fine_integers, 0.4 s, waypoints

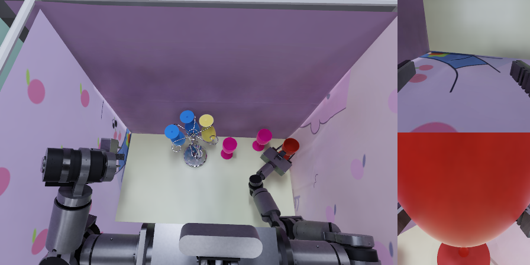R 503 -435 157, 66 -71 -24, -72 -69 9, 69. L 378 430 333, 30 -3 -95, -95 1 -30, 78. Camera 52 38 1330, 42 2 -91, 3 -100 -1
50292,-43532,15691,19804,-7636,14879,6929,37840,43030,33300,-20481,20858,-3415,7763

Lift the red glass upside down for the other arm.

48795,-39601,17824,18803,-1921,14365,2818,37862,43026,33273,-20475,20868,-3411,7763
